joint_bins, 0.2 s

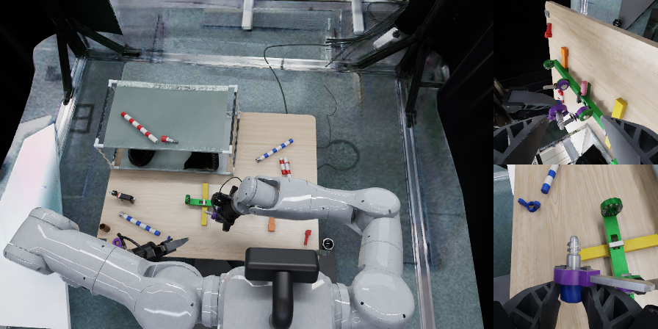R joints -32 -73 -1 -99 64 52 -1, 281 161 124, -2 51 -86, 98 -14 -10, 21. L joints -30 -23 123 -106 46 20 61, 184 272 143, 47 -75 -46, -3 50 -86, 48. Camera -23 53 1304, 38 2 -92, 5 -100 0

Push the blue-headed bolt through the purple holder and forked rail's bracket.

150 104 106 130 162 149 80 27 128 128 128 128 128 128 128 157
